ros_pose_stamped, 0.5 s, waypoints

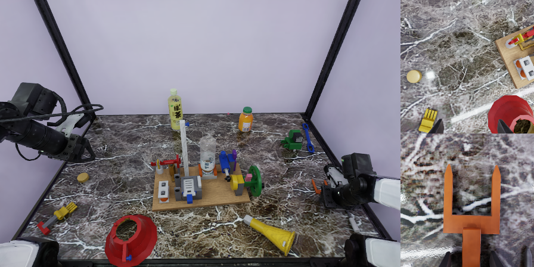R 213 -433 15, 41 -5 -91, -11 -99 1, 37. L 238 331 224, 43 -22 -88, -30 -95 10, 53. Camera -171 -6 653, 76 1 -65, 0 -100 -1
right_pose: {position: {x: 0.2129, y: -0.4329, z: 0.0147}, orientation: {x: 0.976, y: -0.053, z: 0.212, w: 0.016}}
right_gripper: {position: 0.0366}
left_pose: {position: {x: 0.2385, y: 0.3313, z: 0.2244}, orientation: {x: 0.959, y: -0.137, z: 0.234, w: 0.083}}
left_gripper: {position: 0.0534}

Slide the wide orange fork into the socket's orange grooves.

right_pose: {position: {x: 0.2125, y: -0.4340, z: 0.0147}, orientation: {x: 0.976, y: -0.052, z: 0.212, w: 0.015}}
right_gripper: {position: 0.0030}
left_pose: {position: {x: 0.2384, y: 0.3313, z: 0.2244}, orientation: {x: 0.960, y: -0.136, z: 0.231, w: 0.083}}
left_gripper: {position: 0.0537}
